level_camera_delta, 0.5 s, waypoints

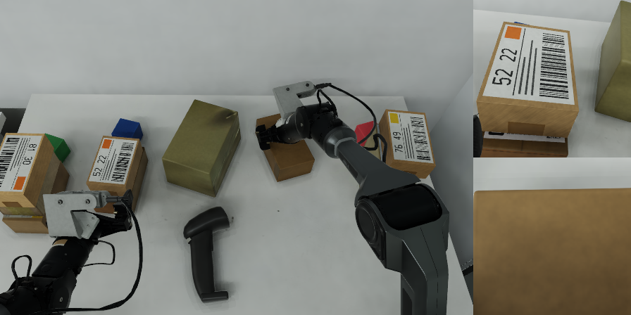R 123 737 553, -16 87 47, 95 1 30, 93. L -230 653 336, 14 39 91, 98 -18 -7, 93. Camera 779, 2 83 55, 100 -3 0

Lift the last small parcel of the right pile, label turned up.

R498505505501499500459 L533465493502494451501
